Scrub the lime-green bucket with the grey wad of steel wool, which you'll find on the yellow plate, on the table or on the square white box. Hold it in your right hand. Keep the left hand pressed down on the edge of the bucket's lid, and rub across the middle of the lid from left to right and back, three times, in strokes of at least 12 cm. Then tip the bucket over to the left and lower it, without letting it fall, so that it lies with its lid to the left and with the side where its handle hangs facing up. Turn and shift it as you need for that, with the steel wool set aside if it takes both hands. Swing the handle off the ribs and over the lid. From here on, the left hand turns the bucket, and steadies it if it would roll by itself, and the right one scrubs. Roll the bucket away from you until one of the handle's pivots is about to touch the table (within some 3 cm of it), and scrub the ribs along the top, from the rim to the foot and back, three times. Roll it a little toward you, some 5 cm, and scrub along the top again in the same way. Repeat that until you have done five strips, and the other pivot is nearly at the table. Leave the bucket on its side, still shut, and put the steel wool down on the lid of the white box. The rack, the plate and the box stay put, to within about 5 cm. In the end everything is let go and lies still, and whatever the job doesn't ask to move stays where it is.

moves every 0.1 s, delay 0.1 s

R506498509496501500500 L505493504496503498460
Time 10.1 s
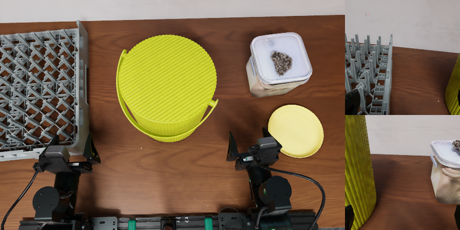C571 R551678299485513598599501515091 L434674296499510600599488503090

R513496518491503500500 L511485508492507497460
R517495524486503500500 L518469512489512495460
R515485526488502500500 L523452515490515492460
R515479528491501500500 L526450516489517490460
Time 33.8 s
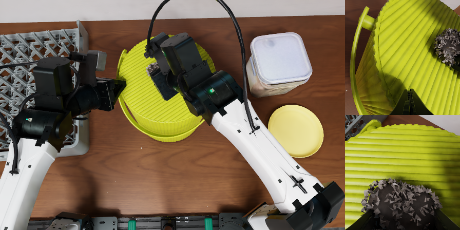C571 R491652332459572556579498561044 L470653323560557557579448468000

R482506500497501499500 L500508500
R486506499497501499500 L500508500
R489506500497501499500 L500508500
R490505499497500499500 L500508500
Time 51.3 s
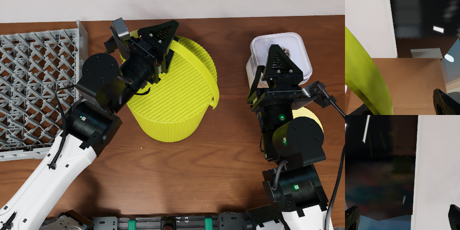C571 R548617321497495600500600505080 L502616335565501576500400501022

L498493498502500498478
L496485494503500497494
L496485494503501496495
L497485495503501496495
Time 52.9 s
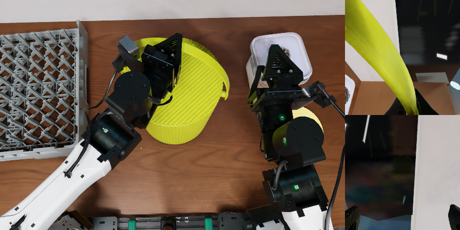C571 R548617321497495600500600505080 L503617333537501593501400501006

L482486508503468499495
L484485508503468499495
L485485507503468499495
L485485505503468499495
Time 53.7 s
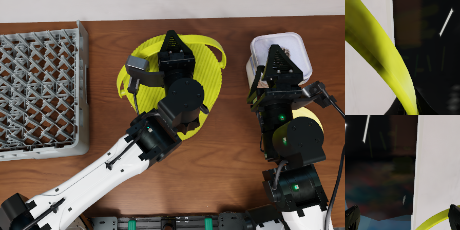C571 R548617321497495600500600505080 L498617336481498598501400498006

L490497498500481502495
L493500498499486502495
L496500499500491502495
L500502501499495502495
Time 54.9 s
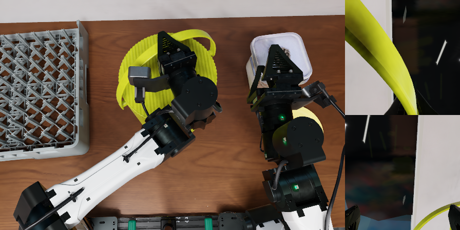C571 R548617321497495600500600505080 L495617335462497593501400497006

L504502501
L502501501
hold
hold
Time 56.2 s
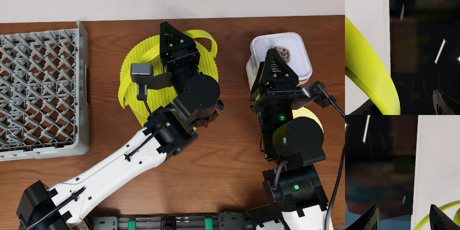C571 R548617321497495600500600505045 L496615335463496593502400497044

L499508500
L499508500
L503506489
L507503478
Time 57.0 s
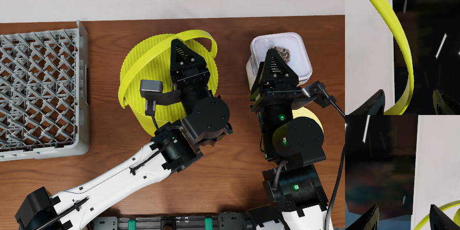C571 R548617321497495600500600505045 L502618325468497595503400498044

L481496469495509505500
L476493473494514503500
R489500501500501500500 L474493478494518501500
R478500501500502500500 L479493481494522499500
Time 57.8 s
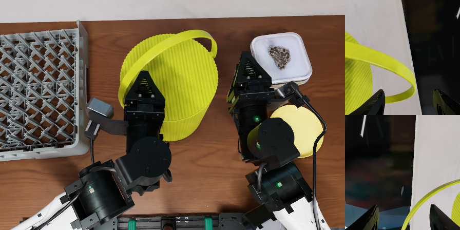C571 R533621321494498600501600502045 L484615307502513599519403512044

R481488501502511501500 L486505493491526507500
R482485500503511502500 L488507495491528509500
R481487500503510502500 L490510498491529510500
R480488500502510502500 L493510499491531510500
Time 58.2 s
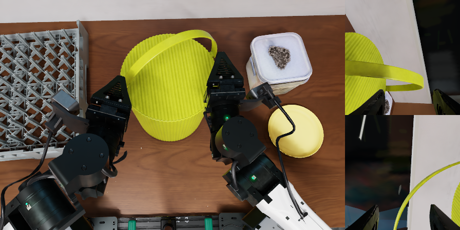C571 R521621321498497600502600503045 L473617306521525595527406519044

R479489501501510501500 L495508502492533509500
R479489501501509501500 L496503503493534508500
R478489501502509502500 L497498505495536507500
R477489501502509502500 L498499509496537507500
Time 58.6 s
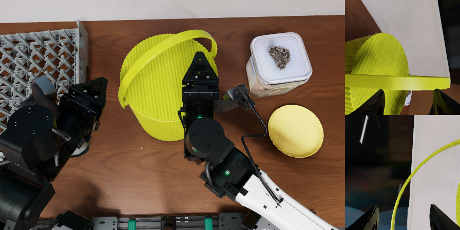C571 R511620321503496600502600504045 L463623308538541583539412526044

R476491502501508501500 L498501512497537506500
R476492502500508501500 L496500513498536506500
R480491507501508501500 L494497514501535505500
R482490512501507502500 L490495517503533505500
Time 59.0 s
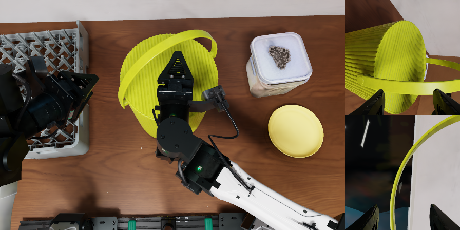C571 R500620322508496600502600504045 L457629312556555561550418529044

R491490519501506501500 L495491513508525504500
R496490521501504502500 L500488511512517503500
R501490516501502502500 L503486505512511502500
R504490516501502502500 L501488504508506501500
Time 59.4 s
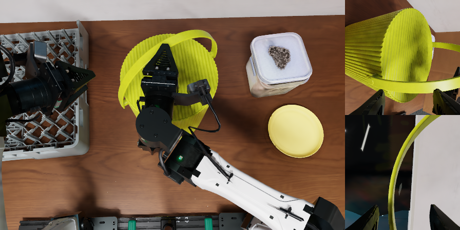C571 R497620327512496599503600503045 L456629314566556551556419517044

R504491517 L499492505505503500500
R502492518 L498494506504502500500
R501494514 L498496505503501500500
R500494512 L499498504
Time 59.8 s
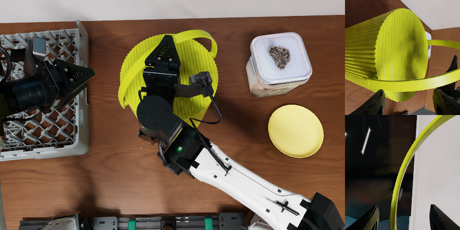C571 R498619331513496599504600503045 L456627315567554551556418512044

R501493512 L500499503
R501493513 L500499502
R501493513
R501494513
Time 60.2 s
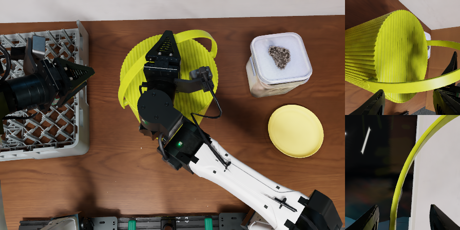C571 R498619333513496599504600504045 L456627315567554551557418511044

R501494511
R500494509
R500494506
R500494505
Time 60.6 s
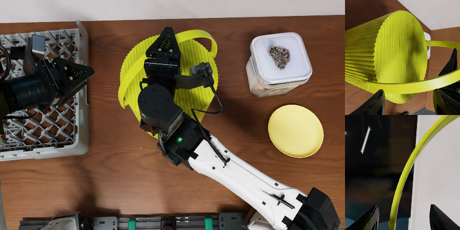C571 R498619335513496599504600504045 L456627316567553551557418511044

R501494505
R501494505
R501495504
R500497503
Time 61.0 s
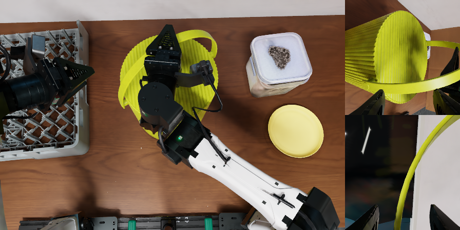C571 R498617336513496599502600504045 L456627316567553552557418511044

hold
hold
hold
hold
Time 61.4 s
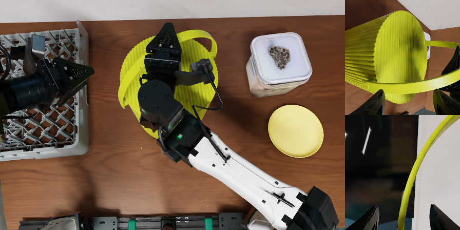C571 R498617336513496599501600504045 L456627316567553552556418511044

R500500500500500500460 L500501500500500500460
R500500500500500500460 L500501500500500501460
R500500500500500500480 L500501500499500501479
R500499499501500501492
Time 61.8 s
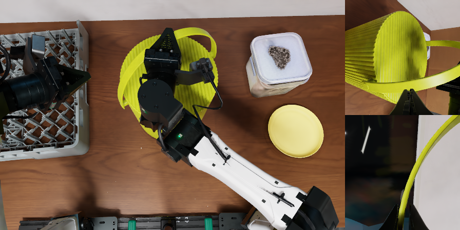C571 R498617336512496599503600504008 L456627316567553552556418511000

R501499499501500501493
R501500499501500501493
R502488496
R504475494
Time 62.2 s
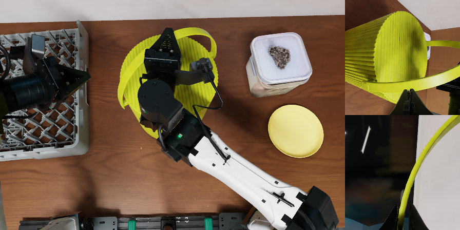C571 R498617336512496599503600504008 L456627316567554552557418512000

R503470492501493501493
R503464489502487503493
R501463487504480504493
R500462486505476506493
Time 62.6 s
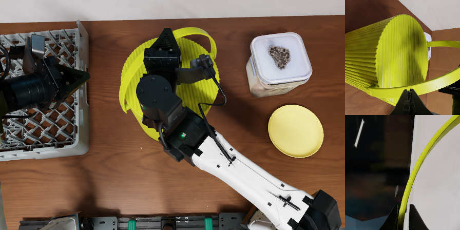C571 R497618336504502600508600497008 L456627316566554552557419512000

R500461484507473508493 L504502500500502502500
R499460481507471508493 L509505501498503505500
R498460479507470508493 L513507502498505507500
R496460478507470507493 L514508503498505509500
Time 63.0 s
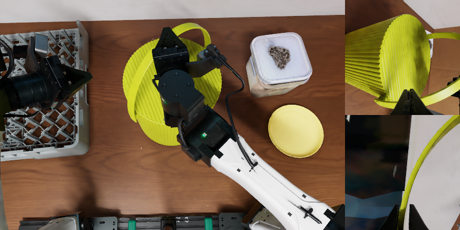C571 R496617337480505598506600496008 L458628316566558548559421514000

R495459477508470507493 L513509503499505510500
R493459475508469507493 L513509503499505510500
R493459474508469508493 L513509503499505510500
R493459472508469508493 L513510504499505511500
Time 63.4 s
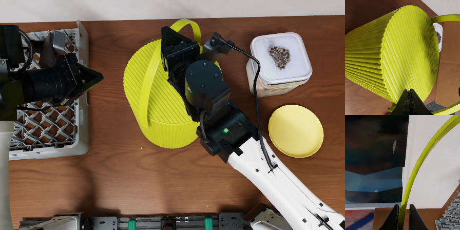C571 R495617336456507589505600495008 L463630317563565542566427513000

R492459470508469507493 L513510504499505511500
R492458468509469507493 L512510504499505511500
R494458469509476506493 L507507503500503508500
R493458469509477507493 L506506503500503507500
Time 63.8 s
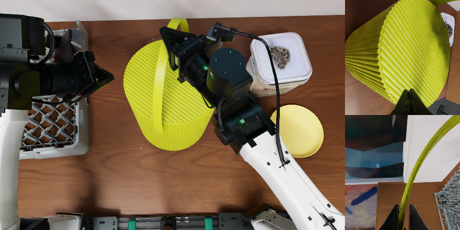C571 R494616335435507576504600494008 L468633318559572536574433512000

R494458471509478507493 L506506502500503507500
R495457473508479507493 L508506502500504507500
R496458476509484506493 L505506502500503505500
R496457478510485506493 L504505502500503505500
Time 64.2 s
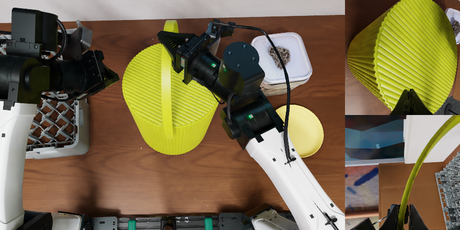C571 R493616331423506564502600493008 L470634318556576534577438512000

R497457480510485506493 L505505501500503505500
R498457482510484506493 L508505501500504506500
R498457482510485505493 L507505501500503505500
R498457482510489505493 L504504502501502504500
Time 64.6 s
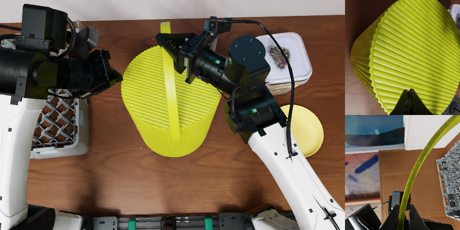C571 R492615331416505554501600492008 L472635319554578531580441511000

R499457482510493505493 L501503501
R500457483511496505493
R502457486511497505493
R502457487511498505493
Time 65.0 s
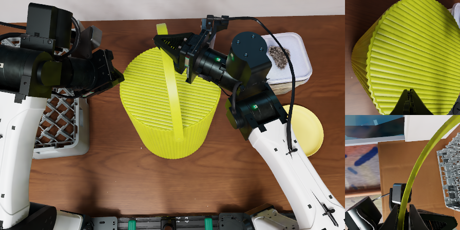C571 R491615329413505549501600492008 L472636319552579531581442511000

R503461488510499504493
R504471490508500503493
R504483492505500502493
R503490494503500501493
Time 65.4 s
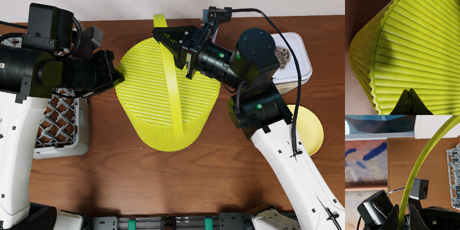C571 R491606327412498548497600499008 L472636319552580531582443509000

R502494496
R502496498
R501498499
hold
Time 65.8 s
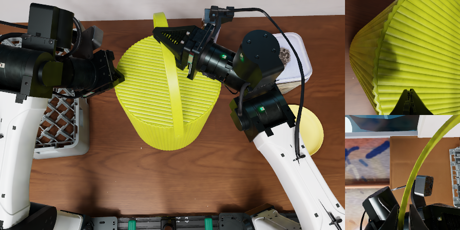C571 R492605326412497548496600500008 L472636319552580531582443509000

hold
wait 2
R498500498 L500506500
R497500496 L500512500
R497500496 L499517499
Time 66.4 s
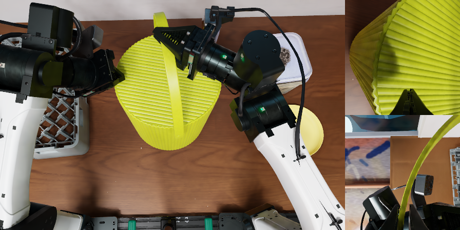C571 R492604326412497548496600500008 L473637320552579532582443508000

R498501498 L499516494
R498504500 L498508493
R497504501 L498505491500501500500
R496504500499501498493 L497503492500502500500
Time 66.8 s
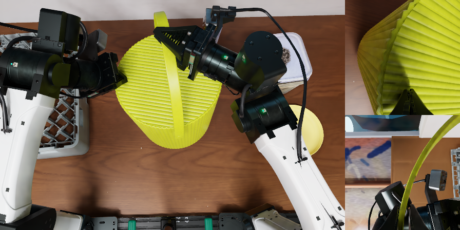C571 R492604326412496548496600501008 L473643321552580530582443510000

R494504500500501497493 L497503493
R493503499500500495493 L497506493500504500500
R493499499502500495493 L497508493500505500500
R492495500504500495493 L498511493500506500500
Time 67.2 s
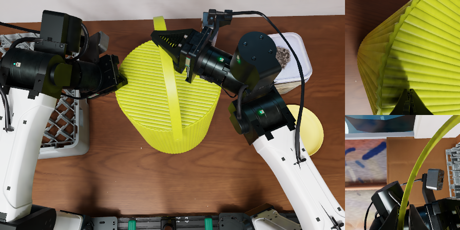C571 R490607325413502549500600497008 L473644320552581528583444507000

R491494501505500495493 L499513493499507501500
R491494501505499494493 L499515494499507500500
R490496503504499494493 L499516495499507500500
R488500504503499493493 L499519495498507498500
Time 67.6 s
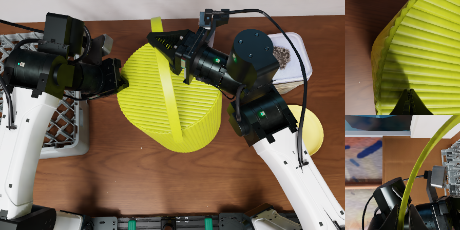C571 R489605323413505549506600500008 L474647320553581525584445500000

R486501505504499493493 L499519496499507496500
R484503505504499491493 L500520496500507494500
R482502504505498490493 L500519495500506493500
R480499502505498490493 L501517494500506492500
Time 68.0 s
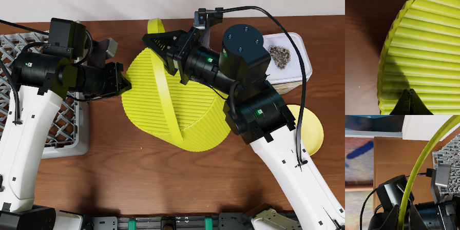C571 R486608324415514551515599498008 L475653321558578523581442493000

R480496500507497490493 L502514493500506492500
R480495499507496490493 L503514492500506492500
R479496498507496490493 L504515492499505492500
R478496498507495491493 L504516492499503492500
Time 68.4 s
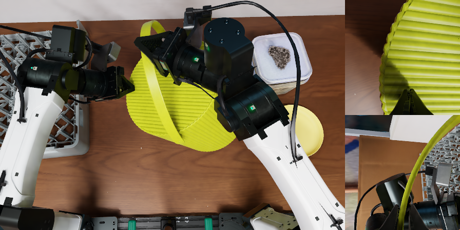C571 R482610324418524551528596499008 L476656321565573522576436486000

R478496498507495491493 L505516492499501492500
R478496497507495491493 L506516491498501492500
R478495496507494491493 L506515491497500493500
R481493496507494494493 L504513491495499494500
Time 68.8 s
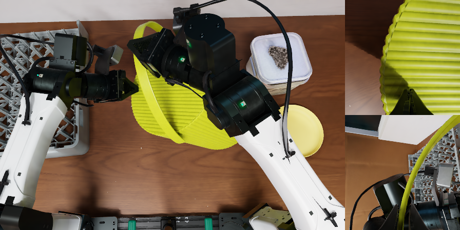C571 R479612324422533553539592500008 L478659322571566524570432481000

R481493496506493496493 L503513491494498495500
R481494495506493496493 L503514491494498495500
R480495495506493495493 L503515490494499495500
R480495494506493495493 L504515490494499495500
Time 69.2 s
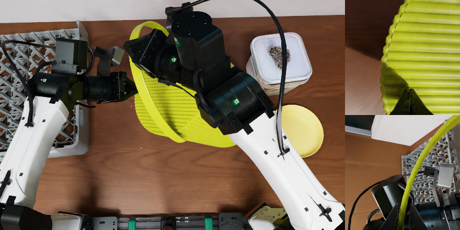C571 R477613324424537553545589501008 L479661323574563525567429480000

R480494494506492496493 L505515490494499495500
R481493494505492497493 L504513490494499496500
R481492494505492498493 L503513489493499497500
R482491493505492500493 L502512489493499498500
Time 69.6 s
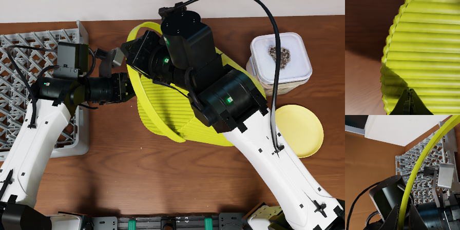C571 R475615324426541554550587502008 L480661323576559526565427479000

R484491493505492501493 L502512488493499499500
R484491493505491501493 L502512488493499499500
R484491493504491501493 L502511488493500499500
R485491494505492501493 L502510490494500499500
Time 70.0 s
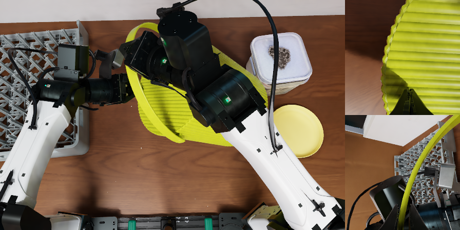C571 R474615323426542553550586502008 L480663322576560526564426481000

R487490495505493501493 L502506492496501499500
R491491497505494501493 L502503494497501499500
R494492499504496501493 L503500496
R497495500503498501493 L503499496
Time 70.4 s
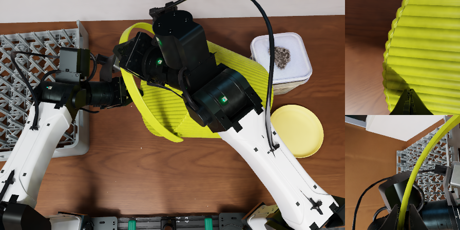C571 R472613322423540550549587507008 L480665321576560525565425484000

R498498500 L503499496
L503498497
R499503500 L503498497
R499503500 L503497498
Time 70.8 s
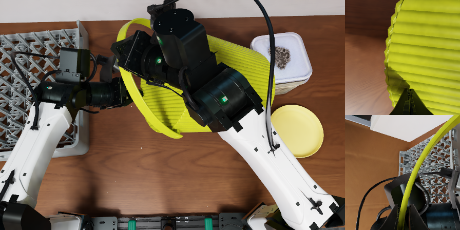C571 R472612322422538550549587510008 L480665321576561524565425485000

R499503500 L503498498
R499503500 L503498498
R499503500 L503498498
R499503500 L503498498
R499503500 L503498498
R499503500 L503498498
R499503500 L503498498
R499513500 L503508498
R499524500499500499493 L503518498
R500535498 L504525499
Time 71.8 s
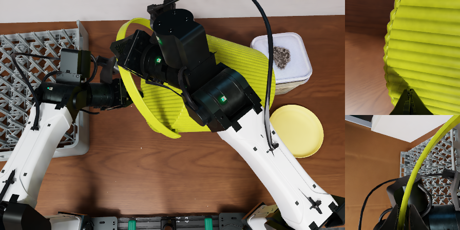C571 R470614324422536551547588510008 L480668320576561524565425485000

R503539493498500496493 L504525501
R506537490498500496493 L505525503
R506532489498500498493 L506526503
R504528486 L506528503
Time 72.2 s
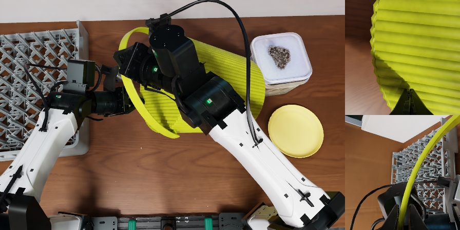C571 R470628326425540552552585510008 L480677320575561525565426485000

R503525485 L506529502
R504526484498498500493 L506530502
R504531486497499499493 L506531501
R503532489496499496493 L506527503
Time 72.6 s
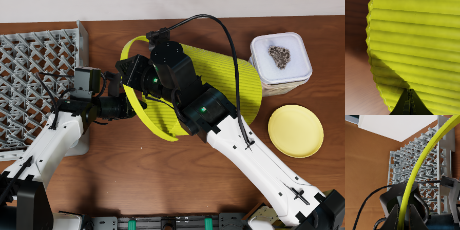C571 R469636324423537551550586512008 L481687320576561524565426484000

R503532492495499494493 L507523505
R502531496494500492493 L507520508
R500534499493500491493 L505522510
R497537500492499491493 L493513506
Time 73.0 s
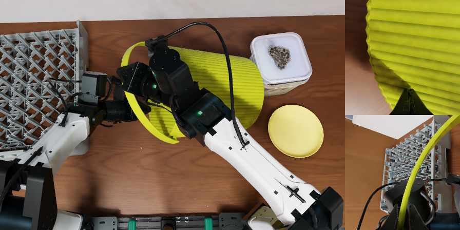C571 R468641324424541551553584512008 L484693320578559522562424483000

R496538501491499491493 L481501502
R497539504491500490493 L472488502
R500542508492502489493 L468478505506499500500
R504549510491503487493 L465470509511498500500
